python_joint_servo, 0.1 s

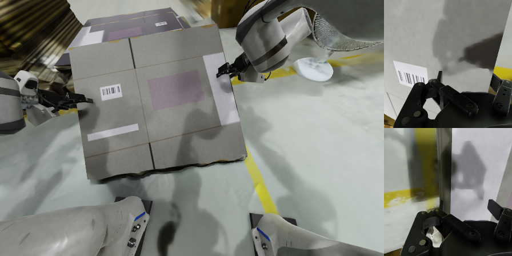R joints 3 23 11 -110 51 153 -51, 693 -91 214, 36 52 -78, -42 83 36, 88. L joints 16 1 27 -137 -59 141 72, 458 616 205, 56 -20 -80, -17 92 -34, 88. Camera 125 10 605, 49 9 -86, 10 -99 -5
right.servo_j([0.057, 0.398, 0.189, -1.916, 0.891, 2.678, -0.889])
right.gripper.move(0.088)
left.servo_j([0.276, 0.015, 0.464, -2.385, -1.029, 2.454, 1.254])
left.gripper.move(0.088)

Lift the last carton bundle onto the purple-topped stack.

right.servo_j([0.121, 0.506, 0.196, -1.732, 0.820, 2.633, -0.779])
left.servo_j([0.294, 0.124, 0.464, -2.219, -1.066, 2.310, 1.282])
left.gripper.move(0.087)
